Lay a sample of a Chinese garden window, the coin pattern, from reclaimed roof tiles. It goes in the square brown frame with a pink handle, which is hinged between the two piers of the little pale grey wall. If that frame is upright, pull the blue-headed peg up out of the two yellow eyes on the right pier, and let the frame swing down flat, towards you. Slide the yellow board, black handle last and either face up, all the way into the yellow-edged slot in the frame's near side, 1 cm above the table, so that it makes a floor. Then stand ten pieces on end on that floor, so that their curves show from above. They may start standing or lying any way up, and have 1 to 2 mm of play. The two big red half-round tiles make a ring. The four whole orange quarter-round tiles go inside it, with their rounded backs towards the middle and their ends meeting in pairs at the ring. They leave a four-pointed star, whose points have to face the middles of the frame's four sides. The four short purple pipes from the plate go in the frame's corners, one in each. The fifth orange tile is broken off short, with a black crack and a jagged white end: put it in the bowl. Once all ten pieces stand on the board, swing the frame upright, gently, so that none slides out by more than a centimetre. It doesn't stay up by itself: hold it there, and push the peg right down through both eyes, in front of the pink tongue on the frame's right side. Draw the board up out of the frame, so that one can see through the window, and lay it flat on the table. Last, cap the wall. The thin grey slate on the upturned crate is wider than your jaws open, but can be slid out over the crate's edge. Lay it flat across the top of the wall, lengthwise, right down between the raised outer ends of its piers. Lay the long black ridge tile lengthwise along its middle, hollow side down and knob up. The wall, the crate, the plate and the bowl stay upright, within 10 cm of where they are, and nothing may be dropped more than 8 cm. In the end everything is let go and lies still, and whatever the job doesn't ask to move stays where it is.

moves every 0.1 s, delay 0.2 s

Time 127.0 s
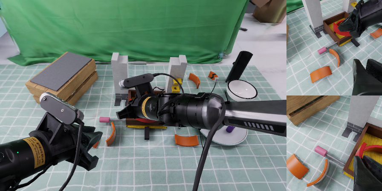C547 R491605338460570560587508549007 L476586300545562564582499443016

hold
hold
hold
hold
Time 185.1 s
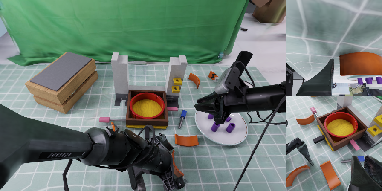C547 R541596333433563539551501586015 L528623298562576518472500596094

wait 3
L498494499
L496489498
L493483498
L491478498501500499500
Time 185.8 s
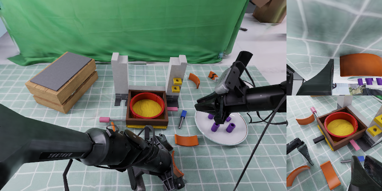C547 R541596333433563539551501586015 L527623298562577518472500596094

L488477499505501497500
L487479499509502497500
L479485506519509503500
L471490514527513510500
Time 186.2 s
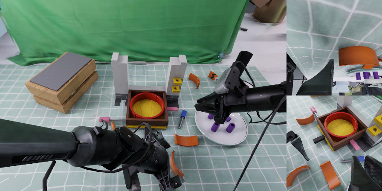C547 R541596333433563539551501586015 L524618297563576519473498596094

L466492520533517516500
L466491523535518518500
L468487524536520518500
L470484525537520518500
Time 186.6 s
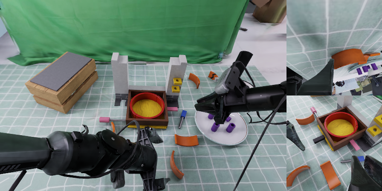C547 R541596333433563539551501586015 L515615299558576529489472595094

L473481525537520518500
L475479524537520518500
L480478523537521518500
L483478523537521518500
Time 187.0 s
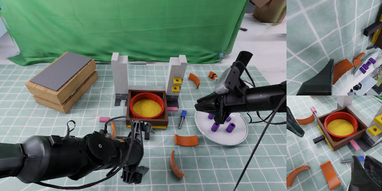C547 R541596333433563539551501586015 L507612305552575542515444582094

L488477521537522518500
L492477520537522518500
L498478518536523518500
L502478516536524518500
